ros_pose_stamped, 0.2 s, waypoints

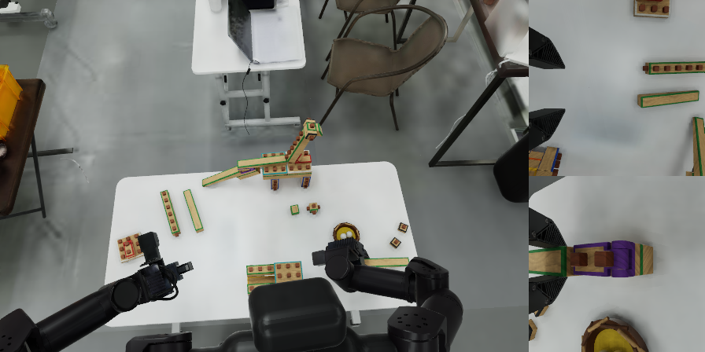R 322 -337 68, -1 -51 -86, 100 -2 0, 31. L 308 303 233, 32 -9 -94, 24 -95 18, 47. Camera 7 38 1464, 45 -2 -89, -7 -100 -1
right_pose: {position: {x: 0.3223, y: -0.3370, z: 0.0680}, orientation: {x: 0.689, y: 0.675, z: -0.188, w: 0.186}}
right_gripper: {position: 0.0312}
left_pose: {position: {x: 0.3078, y: 0.3029, z: 0.2325}, orientation: {x: 0.976, y: 0.134, z: 0.156, w: 0.070}}
left_gripper: {position: 0.0473}

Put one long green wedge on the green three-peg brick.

right_pose: {position: {x: 0.3221, y: -0.3372, z: 0.0657}, orientation: {x: 0.689, y: 0.677, z: -0.185, w: 0.183}}
right_gripper: {position: 0.0000}
left_pose: {position: {x: 0.3071, y: 0.3031, z: 0.2319}, orientation: {x: 0.976, y: 0.134, z: 0.157, w: 0.070}}
left_gripper: {position: 0.0474}
